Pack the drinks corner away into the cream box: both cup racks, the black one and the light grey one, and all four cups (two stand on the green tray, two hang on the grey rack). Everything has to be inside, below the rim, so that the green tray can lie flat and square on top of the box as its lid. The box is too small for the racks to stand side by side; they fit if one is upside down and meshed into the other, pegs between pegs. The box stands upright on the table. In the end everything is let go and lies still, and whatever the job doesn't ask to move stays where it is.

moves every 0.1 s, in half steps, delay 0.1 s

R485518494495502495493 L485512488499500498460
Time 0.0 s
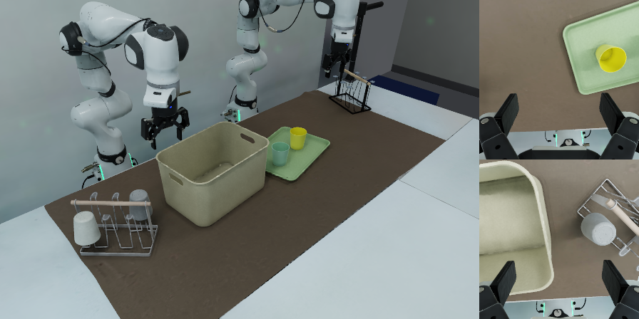C535 R443656490494600502423496437088e370596579 L601655628498600505420502440088e522598713

R468536489490506491493 L469522477497502497460
R429578477480512482493 L433548449494504492460
R393608474470518473500 L399570428490504489467
R365628477463522469500 L371586418489504487483
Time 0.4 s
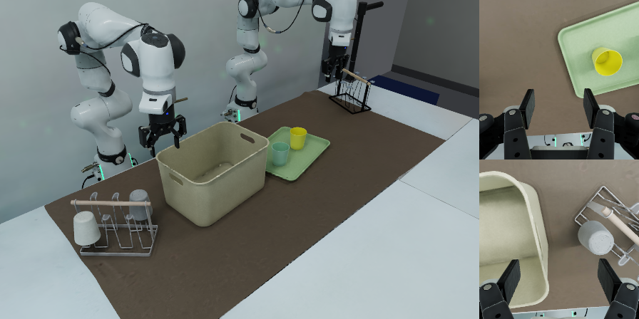C535 R441662485499600497420497439081e367596581 L597659623500600504419502441052e521598713

R350636487461522469500 L357590421488504484492
R370612505465518474500 L358588427488504482500
R397586512470512480500 L365586433487502480500
R440546517478506488500 L371586433487502480500
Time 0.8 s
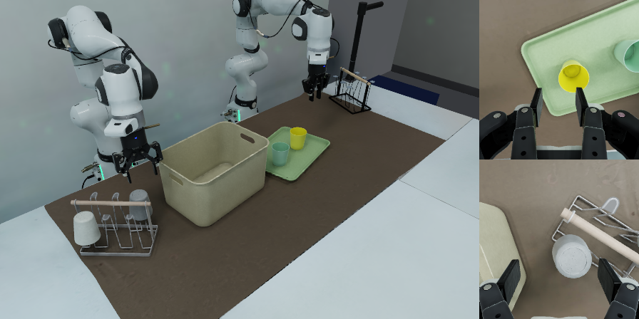C535 R422682479512597480413500450081e354594592 L576673606505600498417503444040e516597713

R469516515487502494500 L373586431487504480500
R485498510490500497500 L376586430487504480500
R491490504492498500500 L377586424486504482500
R491490502494498500500 L381586419488504482500
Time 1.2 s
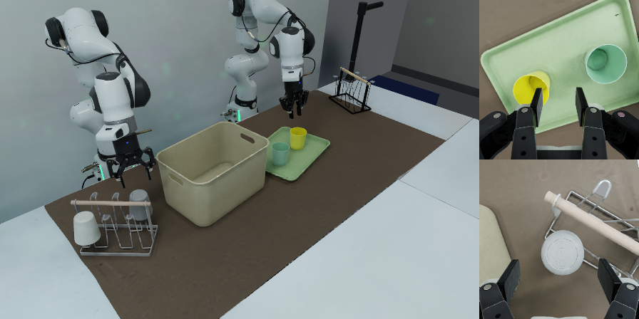C535 R418687480515596475412501452081e350595597 L556687593513599491416506446040e513597712

R491492504494498500500 L384588414488504484500
R491494504 L408574424489504487500
R493496504 L430560438490504491500
R493498504 L467534462493502494500
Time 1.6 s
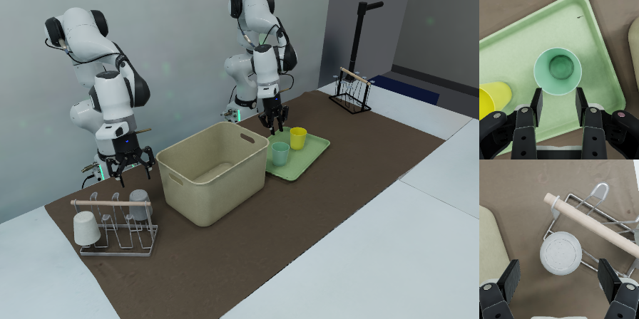C535 R417686480515595473413500451081e349595598 L537699582520597485415509448040e513599705

R496498501 L491510479495500495500
L505494489
L506488491497498495500
L506490491
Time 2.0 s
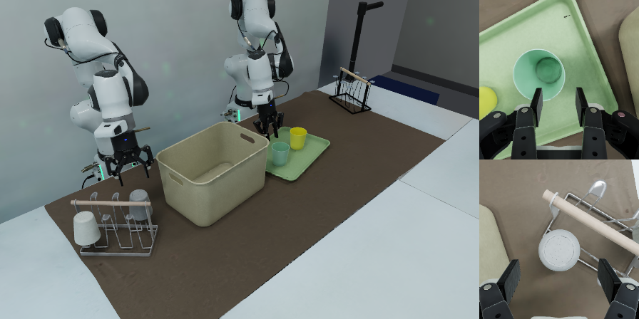C535 R416685481516595472413500451081e348595599 L534703579520597484414509449040e514600702

L506490493
L503494495
L501496496
hold
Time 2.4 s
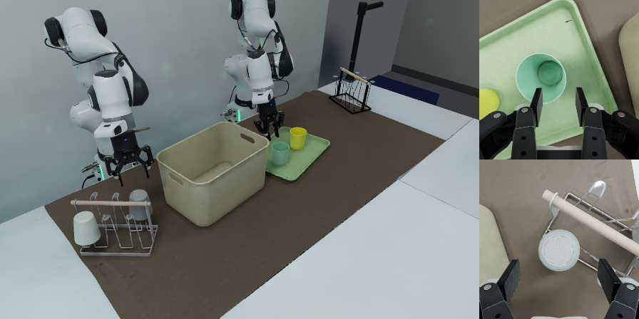C535 R416685481516595472413500451081e348595599 L535702578522596483415510449040e514600702

hold
hold
hold
hold
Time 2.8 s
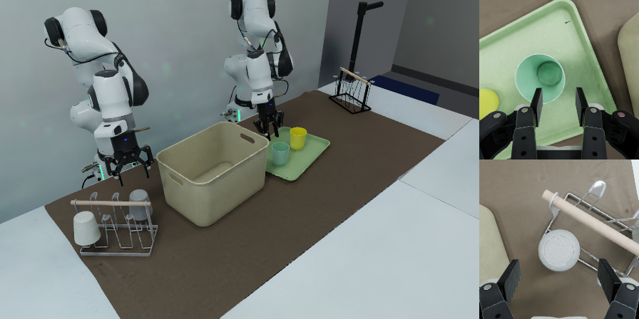C535 R416685481516595472413500451081e348595599 L535702578522596483415510448040e514600702

hold
hold
hold
hold
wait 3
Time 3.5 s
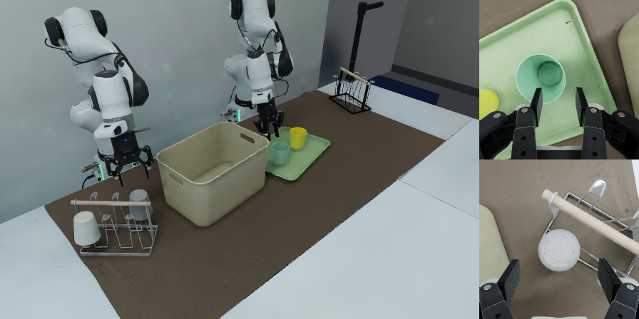C535 R416686481516595472413500451081e348595599 L535702578522596483415510448040e514600702

hold
hold
hold
hold
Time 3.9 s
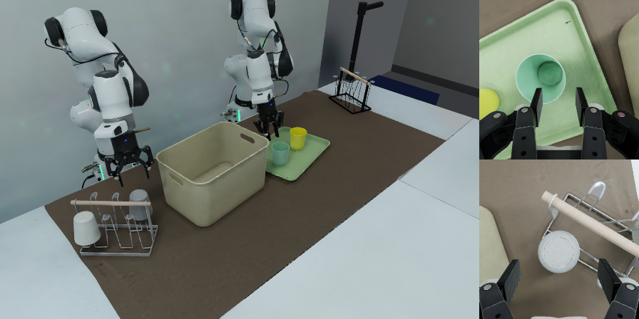C535 R416686481516595472413500451081e349595598 L535702578522596483415510448040e514600702

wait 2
R500514500
R502528499
R503556495
R504582491499502502500
R504590493
R503588495
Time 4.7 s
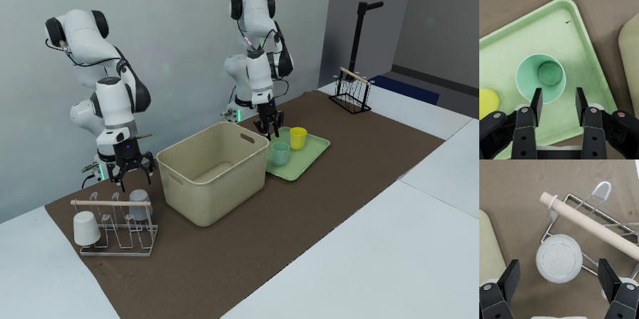C535 R417692479515595472413499451081e351594595 L535702578522596483415510448040e514600702

R501564498
R498544501
R495522505
R494510509
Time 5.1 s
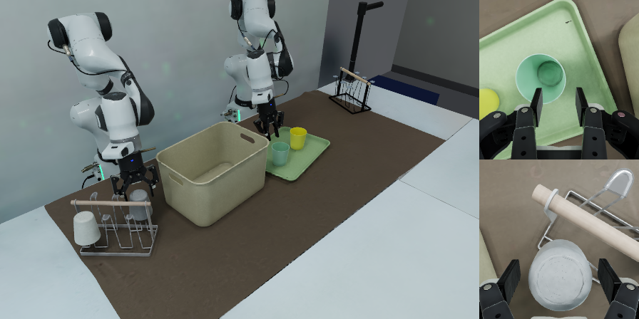C535 R419702477514595472413498451081e356594589 L535702578522596483415510448040e514600702

R493504511
R493502511
R493502511
R493502511
R493502511
R495500511
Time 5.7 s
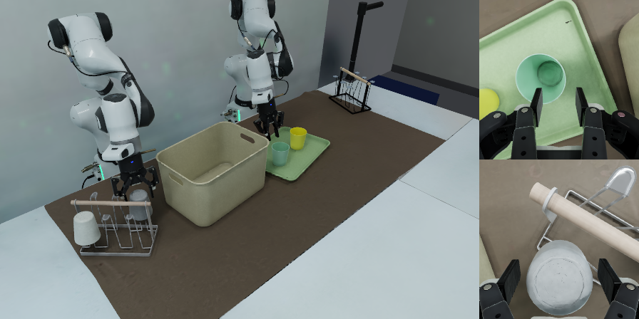C535 R418703477514595472412499452081e356594589 L535702578522596483415510448040e514600702

R496496509
R496494507
R499492504
R499494502
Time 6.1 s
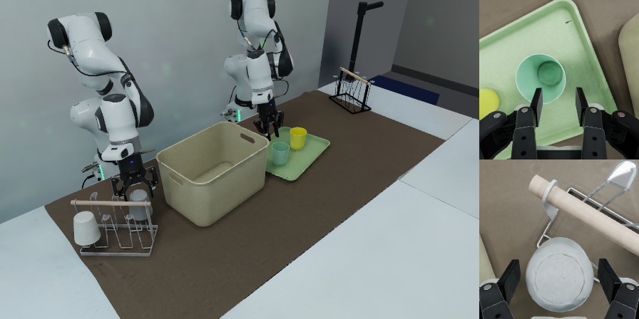C535 R418703478514595472412499452081e355594589 L535702578522596483415510448040e514600702

hold
hold
hold
hold
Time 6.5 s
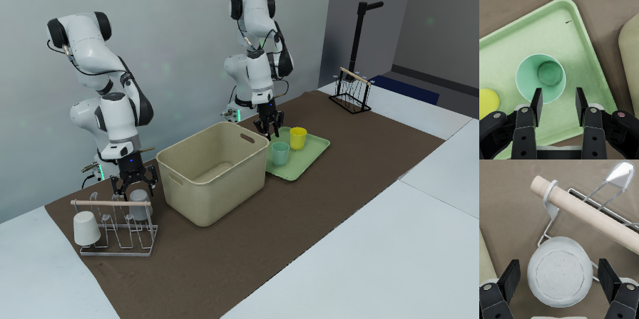C535 R418702478515595471412499452081e355594590 L535702578522596483415510448040e514600702

R500502500502500501460
R500502500502500501460
R500502500502500501460
R500502500502500501460
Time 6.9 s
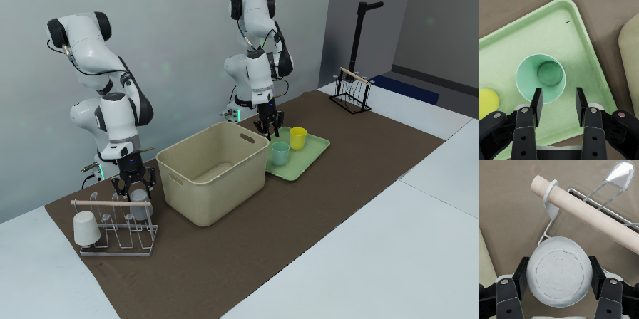C535 R418702478515595471412499452062e355594590 L535702578522596483415510448040e514600702

R498502499502500501460
R500502500500500500460
R498486499
R498470501
R497416503
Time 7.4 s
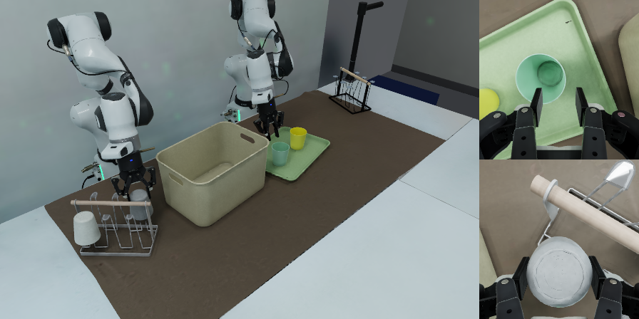C535 R418702479515595472412499452062e354594591 L535702578522596483415510448040e514600702

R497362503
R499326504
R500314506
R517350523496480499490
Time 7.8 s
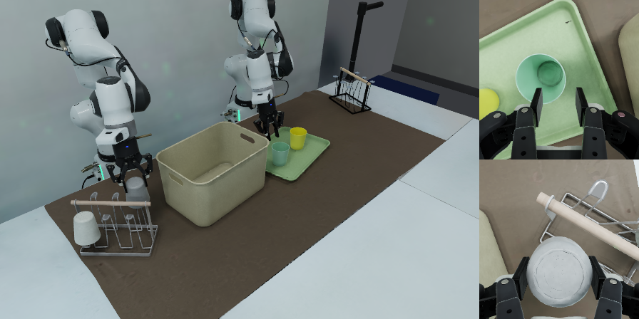C535 R416686479514595473412500452060e350595596 L535702578522596483415510448040e514600702

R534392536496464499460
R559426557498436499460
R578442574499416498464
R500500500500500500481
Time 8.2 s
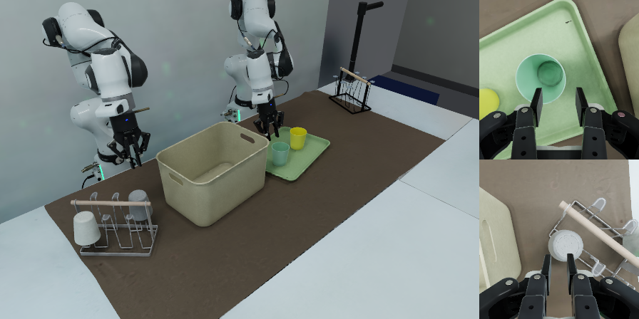C535 R420669485518595474423498437012e344596602 L535702578522596483415510448040e514600702

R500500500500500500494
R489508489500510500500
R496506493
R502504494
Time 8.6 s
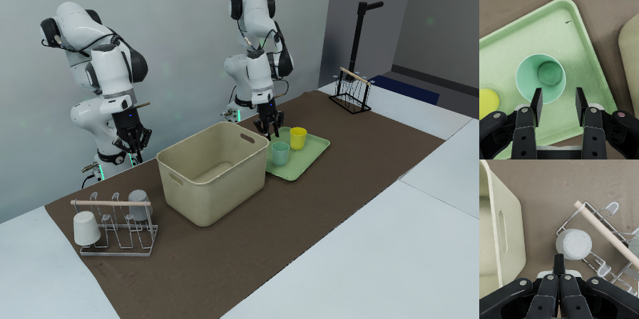C535 R421668487520595476426498432000e343596603 L535702578522596483415510448040e514600702

R503504495
R503504495
R497520489498506501540
R492536481498512499540
R482574468499526498540
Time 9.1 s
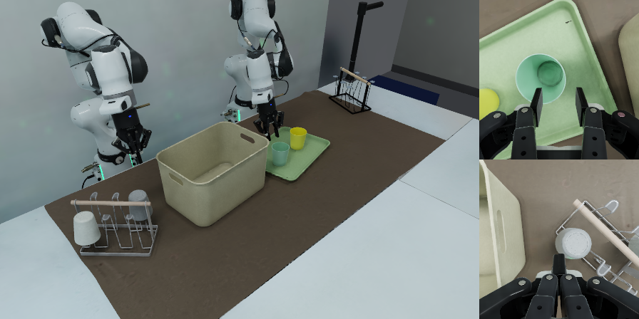C535 R421669487520595476425498434008e343596602 L535702578522596483415510448040e514600702

R474604458499538498540
R473604460499536498540
R476590467498530499540
R487552478498518501528
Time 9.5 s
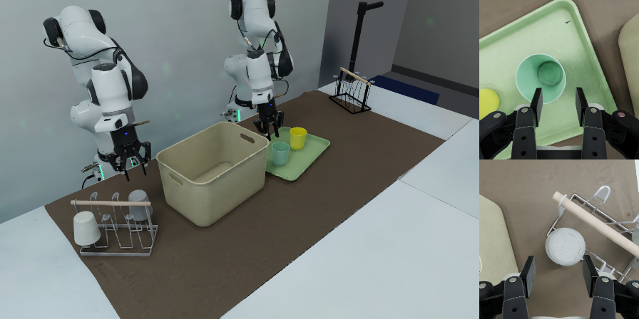C535 R416685482517595473414501449065e347595600 L535702578522596483415510448040e514600702

R496520484496508501516
R501500490
R502494492
R500494494
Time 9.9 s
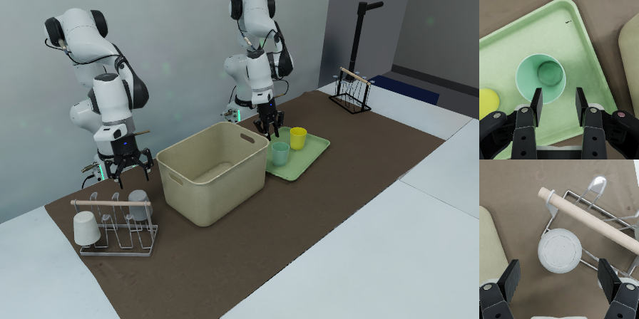C535 R416688481515595473412501452080e349595598 L535702578522596483415510448040e514600702

R500494494
R499496496
hold
hold
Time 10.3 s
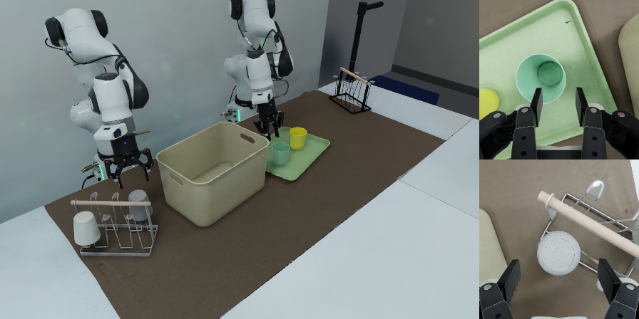C535 R416687480515595471412500452080e349595598 L535702578522596483415510448040e514600702

hold
hold
R500514500
R500526500
R503554497501500498500
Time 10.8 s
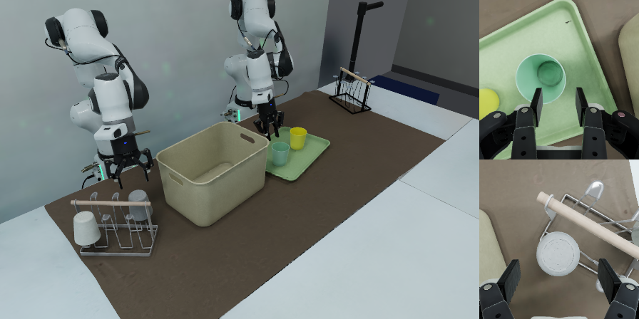C535 R416688480515594471412499452080e349595598 L535702578522596483415510448040e514600702

R504578491
R507586487
R507584483
R507564483
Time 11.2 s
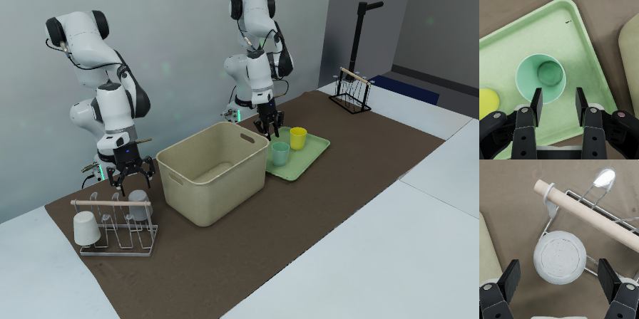C535 R416697480516594470412499452080e351594595 L535702578522596483415510448040e514600702

R504544485
R504524486
R503512490
R502504492
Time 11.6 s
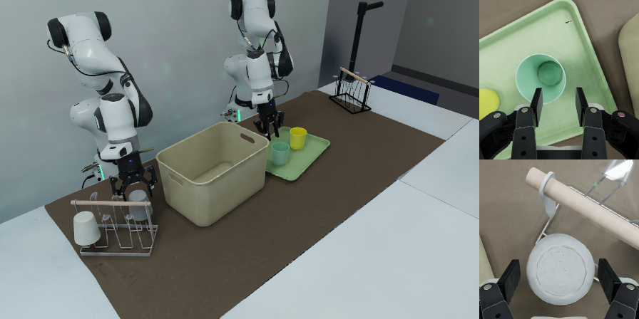C535 R417704479515594470413499452080e355594591 L535702578522596483415510448040e514600702

R502502492
R502502492
R502502492
R502502492
R505502495
R509502496
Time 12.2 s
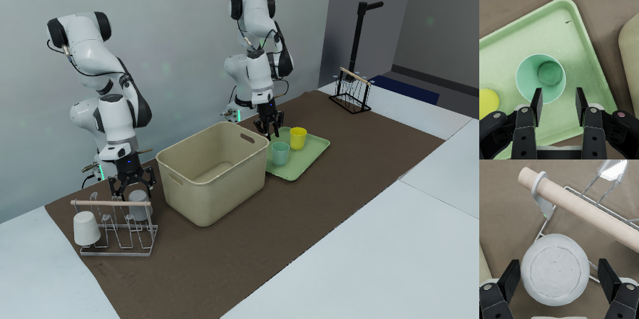C535 R416704478515594470412499452080e355594591 L535702578522596483415510448040e514600702

R511502497
R509500496
R505500497
hold
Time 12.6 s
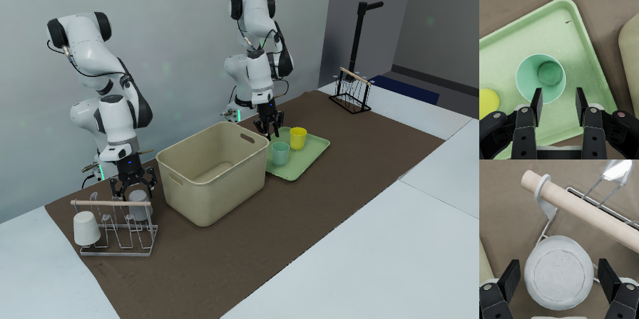C535 R417704478516594471412500453080e355594590 L535702578522596483415510448040e514600702

hold
hold
hold
hold
